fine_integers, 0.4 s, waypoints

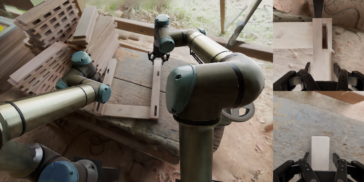R 726 -10 64, 0 0 -100, 2 -100 0, 62. L 444 321 60, 0 0 -100, -1 100 0, 62. Camera 78 -7 763, 50 14 -86, 15 -99 -7
72559,-1023,6387,-31403,-296,-47,6192,44384,32114,5956,222,-31381,73,6164

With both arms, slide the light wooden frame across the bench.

72632,-1518,3387,-31418,-341,58,6219,44457,31619,3456,255,-31500,-6,6215
